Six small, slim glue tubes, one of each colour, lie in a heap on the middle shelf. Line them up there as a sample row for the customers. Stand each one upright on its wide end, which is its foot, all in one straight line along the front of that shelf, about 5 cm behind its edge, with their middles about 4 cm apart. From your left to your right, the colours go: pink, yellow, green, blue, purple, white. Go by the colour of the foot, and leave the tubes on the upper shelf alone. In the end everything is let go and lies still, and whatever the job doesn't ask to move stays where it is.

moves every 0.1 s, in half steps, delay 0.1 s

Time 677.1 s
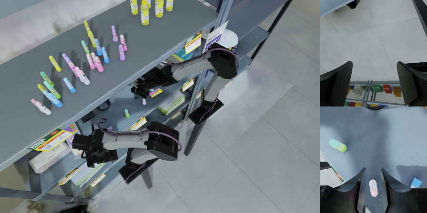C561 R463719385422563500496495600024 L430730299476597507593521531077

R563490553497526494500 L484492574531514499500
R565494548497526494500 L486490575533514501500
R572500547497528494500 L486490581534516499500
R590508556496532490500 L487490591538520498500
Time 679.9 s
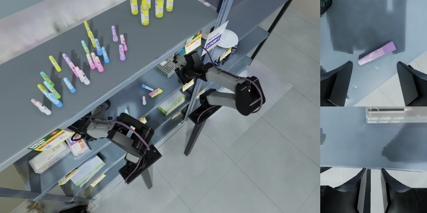C561 R526729420453574549570498571024 L424734341499579561600501500077

R534504499500510494500 L505490515508506497500
R530504498499510496500 L507498507504504496500
R524502495499506496500 L507502501
R518502493 L504502499
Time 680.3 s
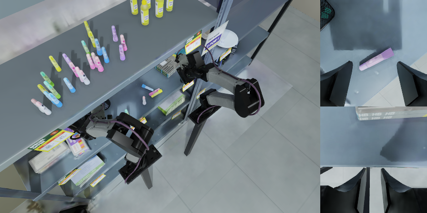C561 R529730421456574551573497568024 L424733344501577564600501498077

R515502493
R514502491
R513500493
R510502493
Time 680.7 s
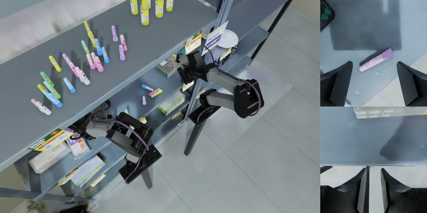C561 R530730421456574551573496568024 L424733345501576565600501497077

R508502494
R506502497
hold
hold
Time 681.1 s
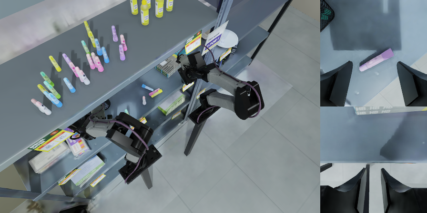C561 R531730420457575550573496568024 L424733344501576565600501497077

hold
hold
hold
L501504499507504498500
L501506499516508498500
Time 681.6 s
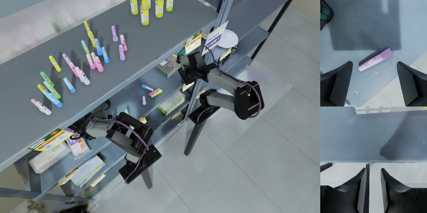C561 R531730420457575550573496568024 L424733344502576565600500497077

L506506500524512498500
L506506500527514498500
L511514503521512498500
L516522504514510497500
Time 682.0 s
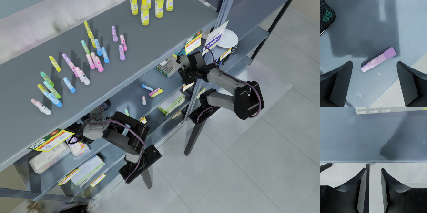C561 R531730420457575550573496568024 L423733344505571570600501493077

L516528504510506498500
L516534501507504498500
L510530501
L506524500
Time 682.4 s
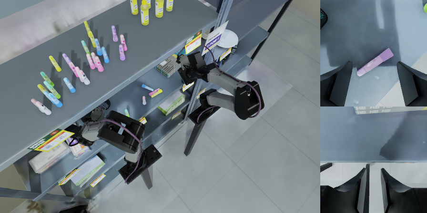C561 R531730420457575550573496568024 L425737344509569572599498489077

L503516500506500503468
L506512500504498501468
L507510498506498500481
L507510498
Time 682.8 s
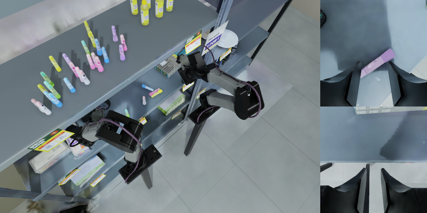C561 R531730420457575550573496568024 L424738345509568572599500488045

L508510500
L510510498
L507508498501498499460
L501502499501498499460
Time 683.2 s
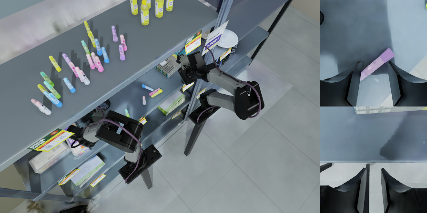C561 R531730420457575550573496568024 L425739345509567574599500489036

L501504499500500500474
L501504499499500499488
L501504499499500499488
L503504497497500500488
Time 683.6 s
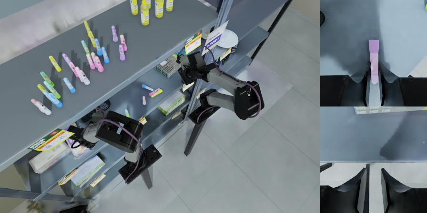C561 R531730420457575550573496568024 L425738345509566574599500489013

L503500497
L503496497
L503486497
L503478497
L500470497
L500464497
L496466499
L492470500
L490474502
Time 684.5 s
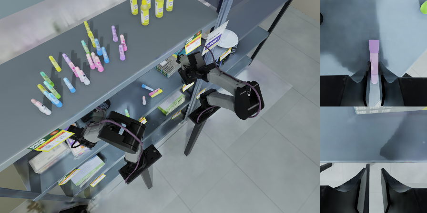C561 R531730420457575550573496568024 L426737344509566574599499489013

L490476502
L489476500
L489476500
L490480502
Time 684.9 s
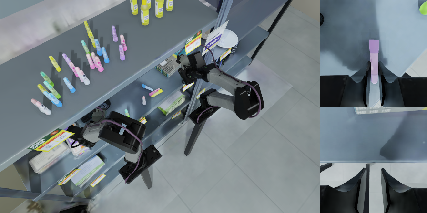C561 R531730420457575550573496568024 L426736344509566574599499489013

L496490499
hold
hold
hold
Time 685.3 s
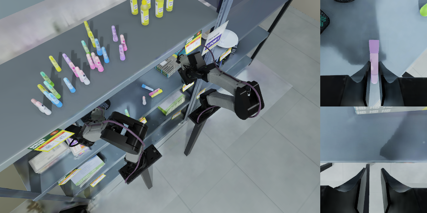C561 R531730420457575550573496568024 L425734344508567574599500489013

hold
hold
L499502507496508513490
L500504511491516524490
L503500520486526534490
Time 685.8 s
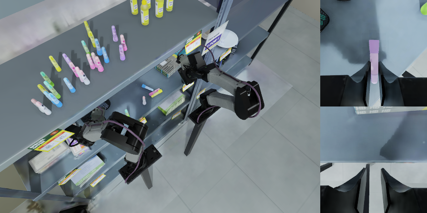C561 R531730420457575550573496568024 L425734344508568573599501488013

L505500524484532537490
L502502524484534540490
L499502524482534541490
L493496524484534543490
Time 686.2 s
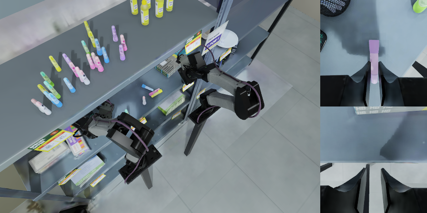C561 R531730420457575550573496568024 L428733348509575565594514470013

L489492528484534546490
L485488530485534547490
L484484531487534548490
L484480531488532550490
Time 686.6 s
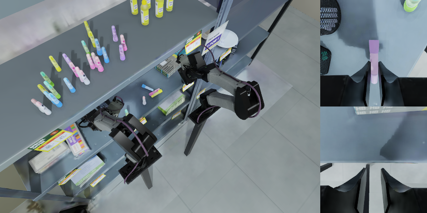C561 R531730420457575550573496568024 L431732353508582556583526450013

L485478533488532550490
L485476536488532550490
L484474537488532550490
L487474537490532551490
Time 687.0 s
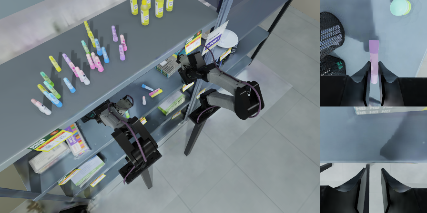C561 R531730420457575550573496568024 L433730357501587549565536433013

L488472536491532550490
L491470536491532550490
L491468538492532551490
L495466540492532551490
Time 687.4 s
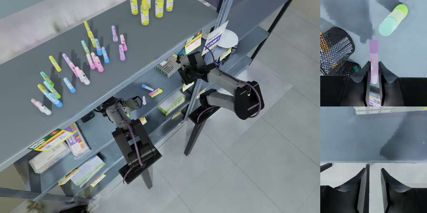C561 R531730420457575550573496568024 L435728362493590543543542420013

L495466540492530551490
L496462541492530551490
L499460541492528551490
L504462540491528552490
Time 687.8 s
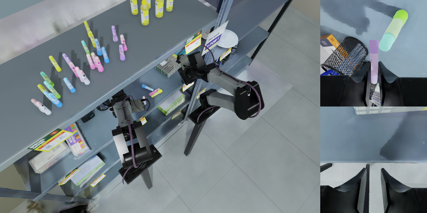C561 R531730420457575550573496568024 L439724367483590540517542411013

L506466537490528551490
L510476532490528551490
L513482529488526550490
L519492527487526551490
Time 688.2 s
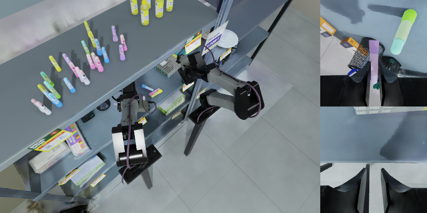C561 R531730420457575550573496568024 L445720372472587540491539408013

L522496526487526551490
L524500524488526550490
L527502521490524551490
L531506519492524551490
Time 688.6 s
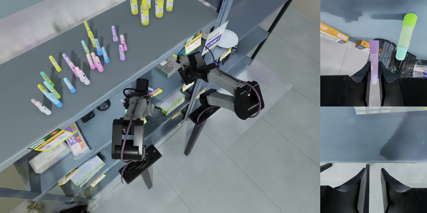C561 R531730420457575550573496568024 L452720375461584538468527409012

L534512516492524551490
L536518512492524551490
L535524506494524550490
L518518504496516538490
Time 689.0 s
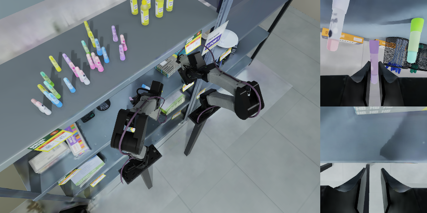C561 R531730420457575550573496568024 L462721378452578541449513415012

L510522501498510531490
L507524501500508525490
L508532500499508524490
L508532497499508521490
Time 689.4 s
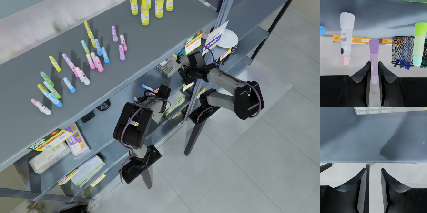C561 R531730420457575550573496568024 L466725379447573543441504420012

L501524499502506518490
L496520496502504516490
L490522493502502513490
L487524493500500514490
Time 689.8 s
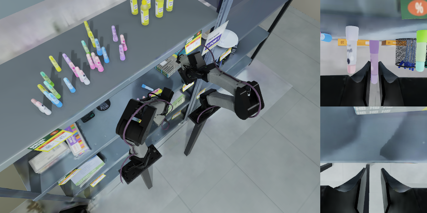C561 R531730420457575550573496568024 L468728379447572544438502422012

L486528492500500514490
L487528490499500513490
L489522492500500511490
L489514495502500513490
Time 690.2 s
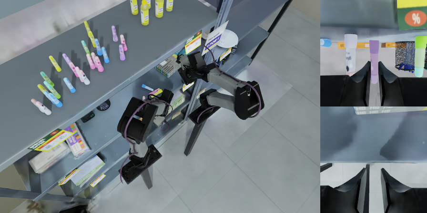C561 R531730420457575550573496568024 L468730379446572544437500422012

L489512495502500513490
L489512492500500511490
L487510490500500511490
L487510490500500511490
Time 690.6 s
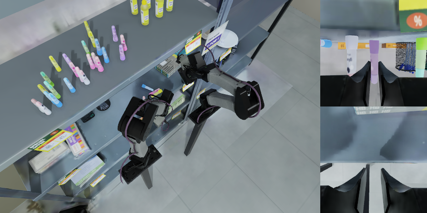C561 R531730420457575550573496568024 L468731379446572544437501422012

L490508493500500511490
L494502497502500507490
hold
hold
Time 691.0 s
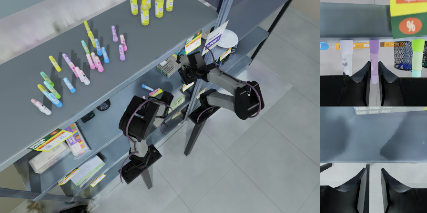C561 R531730420457575550573496568024 L467732378443569544437498422012

hold
hold
R472492509506498508500 L500502500500500500514
R444482518510494515500 L500500500500500500512
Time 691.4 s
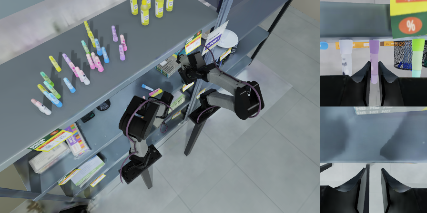C561 R530730420457575551574496568024 L467732378443569544437498422013

R424476524516492521500 L500500500500500500509
R415478518513490521500 L505496480497496500500
R411478514513488521500 L511490460494492503500
R408478509513488521500 L513486446494486503500
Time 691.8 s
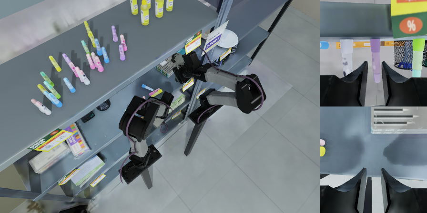C561 R519728421447569550568498573024 L468732378443569545437498422024

R405478506513488521500 L502472441497484503500
R402474503513488524500 L492456445504480501500
R402472503513488524500 L486444451510482498500
R401472499513488524500 L465446450511476500500
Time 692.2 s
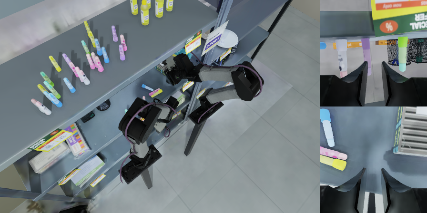C561 R506729419438564545559500581024 L470730370440568542440496420024

R399472495513486524500 L444452446511472500500
R401470493512488522500 L431460442509470503500
R409476493512490520500 L417468436506466503500
R415486490509490517500 L411472434504464504500
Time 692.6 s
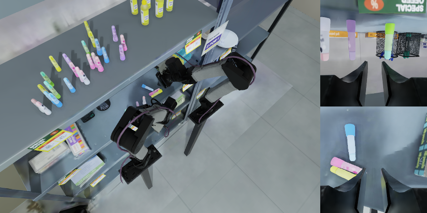C561 R492730415430560540550501587024 L464723364437566541448504415024

R429492490509492514500 L418476441504468504500
R439496494506494511505 L420480439504466504500
R445496497506496511505 L420482439504464504500
R453494499506498511500 L428484445504468504500
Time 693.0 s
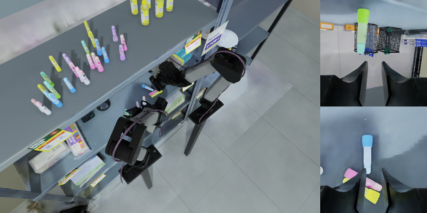C561 R484733411426558535544501590027 L452720357431564533463508407024

R465490502504500510500 L431484442504466504500
R476482508504502510500 L430486438504464504500
R482482507503502508500 L441488446503468503500
R485484507503502506500 L441486443503468503500
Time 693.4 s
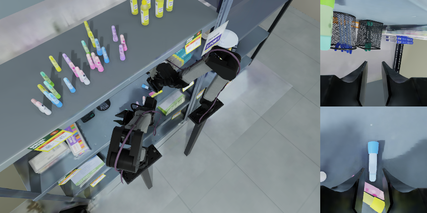C561 R480734411425556535542500591028 L441718349425562522482512402024

R486486506503502506500 L440484442504466504500
R487488507503502506500 L448488447503472503500
R490492504 L450486446504470504500
R494496503 L448484444507468504500
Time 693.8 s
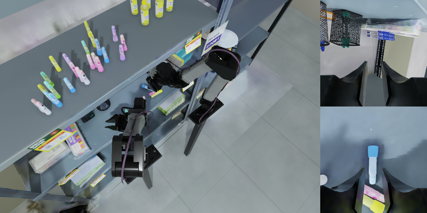C561 R479732411424554536542500591028 L431717341421561509499514401024

R496498501 L457486456507472504500
L457482453510472504500
L455482448510468504500
L461484454510474504500
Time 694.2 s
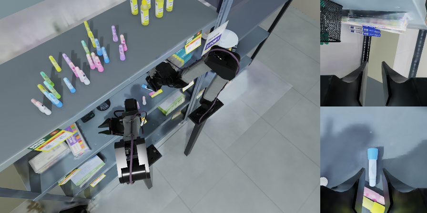C561 R478732412423553536543500590028 L424715332420559497516517403024

L462484453510472504500
L459480447513470504500
L465482455513474504500
L464480454514474505500
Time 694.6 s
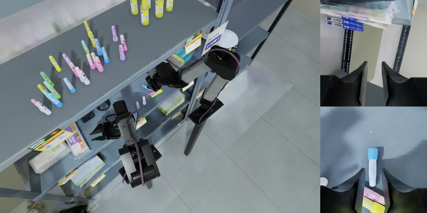C561 R478732412423553536543500590028 L417713323420558484533520408024

L462480450514472505500
L467482457513474504500
L468480455516474504500
L465476453519474507500
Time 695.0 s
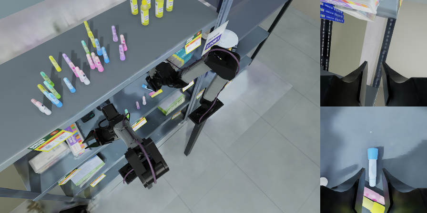C561 R478732412423553536543500590028 L413711313422556472547524415024

L467476457519476507500
L467472460521478510500
L467470465521480510500
L467468462521478510500
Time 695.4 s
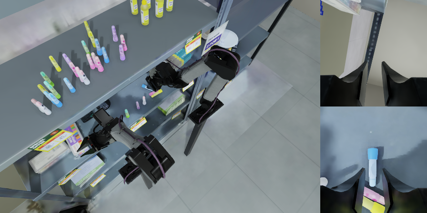C561 R478732412423553536543500590028 L409710303427556461560526424024

L468468478520486511500
L470468488520490511500
L473472491517492511500
L473472491517492511500
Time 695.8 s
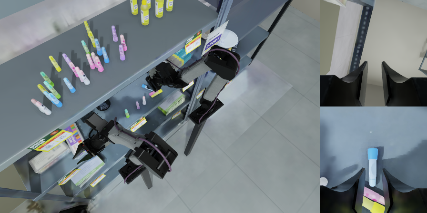C561 R478732412423553536543500590028 L407709295431556455568529433024

L474474495516494510500
L476474496516496510500
L474474498516498510500
L474474498516496510500
